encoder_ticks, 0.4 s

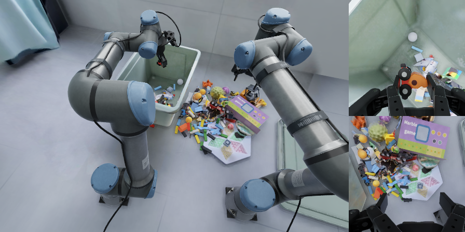R joints -66 -82 -92 -97 90 52, 440 -250 370, 0 0 -100, -48 -88 0, 87. L joints -88 -105 -87 -64 82 59, 658 161 269, 25 -13 -96, -84 -52 -15, 47. Camera -185 27 980, 56 3 -83, 10 -99 3
1301,1120,1002,948,3075,2641,87,1048,854,1056,1325,2983,2722,47

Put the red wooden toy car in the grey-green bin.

1301,1120,1002,948,3075,2641,87,1040,723,1163,1351,2985,2716,6
